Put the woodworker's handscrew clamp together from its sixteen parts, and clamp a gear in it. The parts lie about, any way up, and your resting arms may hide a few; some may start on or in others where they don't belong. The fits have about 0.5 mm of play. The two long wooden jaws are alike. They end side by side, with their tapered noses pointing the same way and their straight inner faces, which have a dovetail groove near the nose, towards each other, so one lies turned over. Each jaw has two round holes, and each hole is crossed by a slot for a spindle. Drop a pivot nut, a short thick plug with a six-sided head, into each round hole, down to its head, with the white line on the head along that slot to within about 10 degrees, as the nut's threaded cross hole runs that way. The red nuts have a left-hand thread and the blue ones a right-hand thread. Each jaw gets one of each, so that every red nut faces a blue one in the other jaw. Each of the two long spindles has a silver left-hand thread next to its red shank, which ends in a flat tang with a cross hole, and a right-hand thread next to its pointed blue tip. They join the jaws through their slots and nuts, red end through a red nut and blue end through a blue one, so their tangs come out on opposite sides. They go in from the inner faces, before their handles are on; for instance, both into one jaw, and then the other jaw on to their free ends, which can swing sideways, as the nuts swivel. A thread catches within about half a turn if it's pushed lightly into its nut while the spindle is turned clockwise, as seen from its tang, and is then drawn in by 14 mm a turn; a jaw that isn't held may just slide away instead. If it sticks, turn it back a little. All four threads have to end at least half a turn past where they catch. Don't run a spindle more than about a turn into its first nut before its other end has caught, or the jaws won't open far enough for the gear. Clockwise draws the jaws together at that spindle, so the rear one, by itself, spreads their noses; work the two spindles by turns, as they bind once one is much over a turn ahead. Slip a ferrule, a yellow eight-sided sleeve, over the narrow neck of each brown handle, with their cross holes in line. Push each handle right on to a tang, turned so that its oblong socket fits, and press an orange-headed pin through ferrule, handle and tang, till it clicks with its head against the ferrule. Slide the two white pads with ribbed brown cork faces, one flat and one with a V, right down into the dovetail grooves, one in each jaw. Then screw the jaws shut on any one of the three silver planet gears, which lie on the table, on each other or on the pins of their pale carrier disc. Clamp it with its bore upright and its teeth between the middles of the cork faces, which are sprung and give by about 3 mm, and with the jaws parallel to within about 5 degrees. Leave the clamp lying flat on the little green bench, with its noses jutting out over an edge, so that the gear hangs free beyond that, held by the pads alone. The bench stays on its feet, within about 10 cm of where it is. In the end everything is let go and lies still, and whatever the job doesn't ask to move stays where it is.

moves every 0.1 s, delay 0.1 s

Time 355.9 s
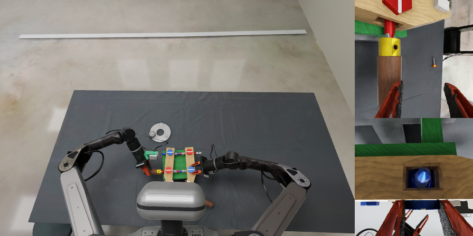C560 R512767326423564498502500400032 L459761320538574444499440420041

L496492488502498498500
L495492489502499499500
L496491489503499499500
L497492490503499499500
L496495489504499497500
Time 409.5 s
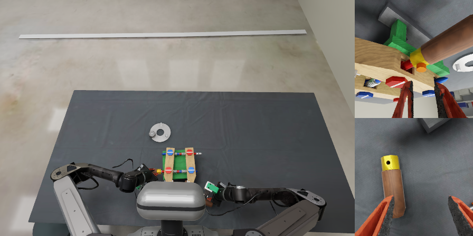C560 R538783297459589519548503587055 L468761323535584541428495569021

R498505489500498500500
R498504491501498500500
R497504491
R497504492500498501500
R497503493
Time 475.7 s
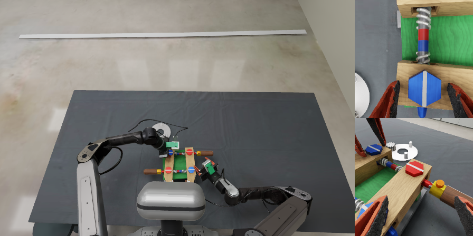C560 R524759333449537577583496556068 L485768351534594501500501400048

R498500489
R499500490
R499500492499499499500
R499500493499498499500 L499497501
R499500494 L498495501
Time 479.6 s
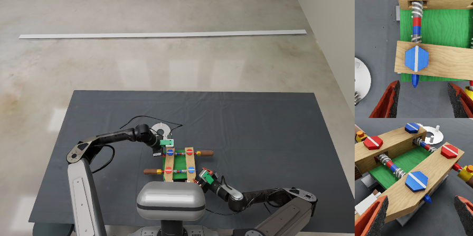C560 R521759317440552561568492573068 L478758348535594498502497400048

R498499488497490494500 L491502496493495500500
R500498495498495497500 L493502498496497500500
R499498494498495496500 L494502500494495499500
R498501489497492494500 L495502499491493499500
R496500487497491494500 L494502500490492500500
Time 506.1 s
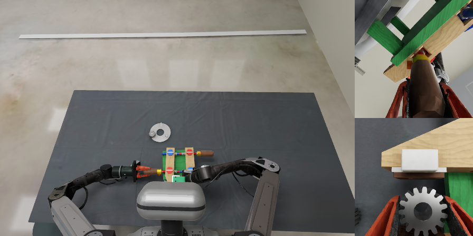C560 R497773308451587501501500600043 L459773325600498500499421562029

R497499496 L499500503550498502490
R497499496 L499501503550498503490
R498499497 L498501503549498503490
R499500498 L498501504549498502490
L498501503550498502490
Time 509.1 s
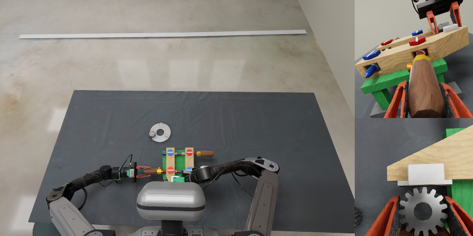C560 R497773307451587501501500600043 L459774326600499501501533406031

R500499500500500501516 L499500501500500500519
R501500500500500500513 L499500500500500500516
R504503503 L499500498
R503502503 L499500498
R502501502
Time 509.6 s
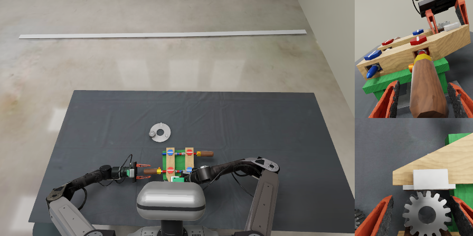C560 R496772306449586499500501600057 L459774326600500501501534406048

R501501501
hold
hold
R503496501 L495501499
R505492501 L489502499
R507490502 L487502500
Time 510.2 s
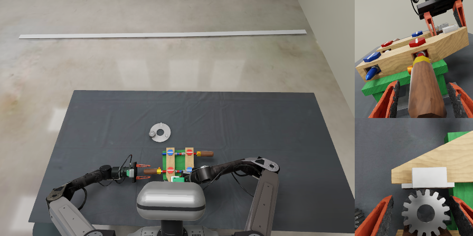C560 R496772306449586500500500600057 L458773326600499500500534406049

R507490502 L485504501
R505493502 L490503500
R504493501 L492503500
R505492500 L491503500
R505491500 L490503500
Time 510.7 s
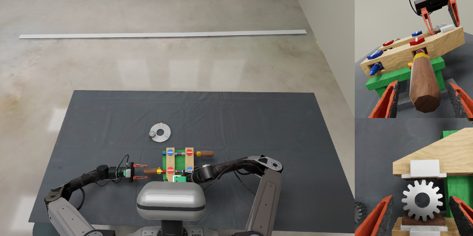C560 R499769307450587500500500600057 L454773326600498500500534406049

R505492501 L490503500
R505493501 L491503499
R504493501 L492502499
R504494500 L493502500
R503494500 L493503500
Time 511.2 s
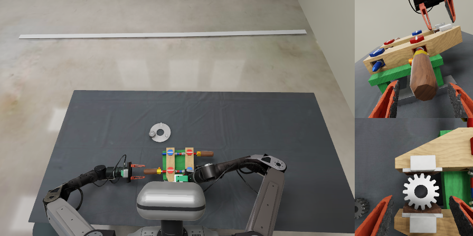C560 R501766307450587500500500600057 L451773326600498500500534406049

R503495500 L494503500
R503495500 L494502500
R503496500 L494502500
R502496500 L494502500
R502496500 L495502500
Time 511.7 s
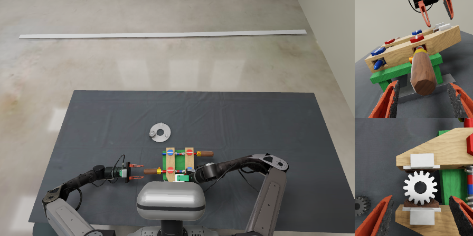C560 R502764307450587500500500600057 L449773326600498500500534406049

R502496499 L495502500
R502497500 L495502500
R502497500 L495502500
R502496499 L495502500
R502496499 L495502500
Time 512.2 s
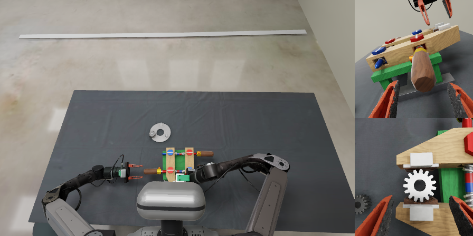C560 R502763307450587500500500600057 L448773326600498500501534406049

R502497500 L495502500
R502497500 L495502500
R502497500 L495503500
R502496500 L495502500
R502496499 L495502499
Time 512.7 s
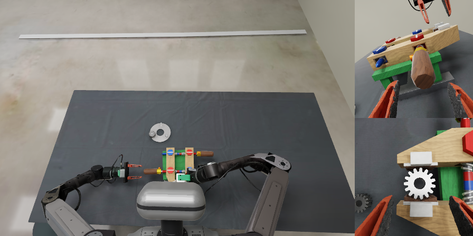C560 R503762307450587500500500600057 L447773326600499500501534406049

R501497499 L496502500
L497502500
L498502500
L498502500
L498502499
L498502499
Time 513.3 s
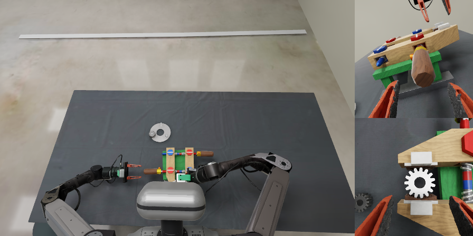C560 R503761307450587500500500600057 L446773326600499500501534406049

L499501500
hold
hold
hold
hold
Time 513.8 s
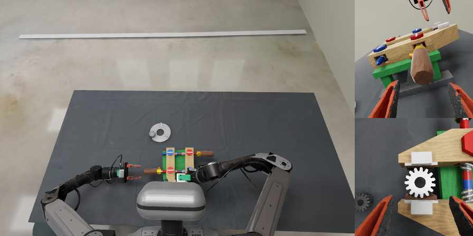C560 R503761307450586500500500600057 L446774326600499500501534406049

hold
hold
hold
hold
hold
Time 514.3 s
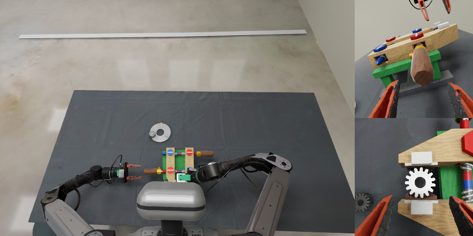C560 R503761307450586500500500600057 L446774326600499501501534406049

hold
hold
hold
hold
hold
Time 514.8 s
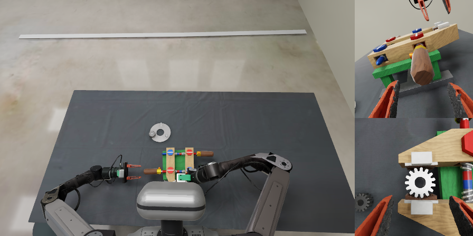C560 R503761307450586500500500600057 L446774326600499501501534406049

done
